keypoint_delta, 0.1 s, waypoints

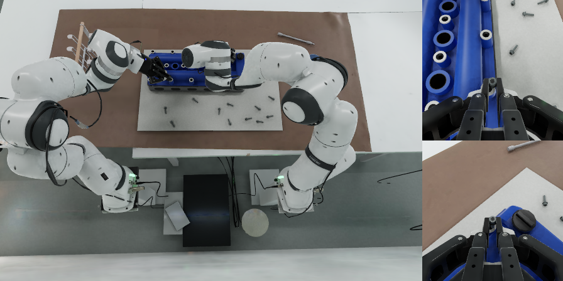R 95 1028 750, 53 64 55, 72 0 -70, 12. L -198 1023 607, 66 75 -4, -6 0 -100, 12. Camera 1149, 0 96 29, 100 0 0

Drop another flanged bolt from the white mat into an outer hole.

R498507505509500492492501508 L503505508498502510497503485
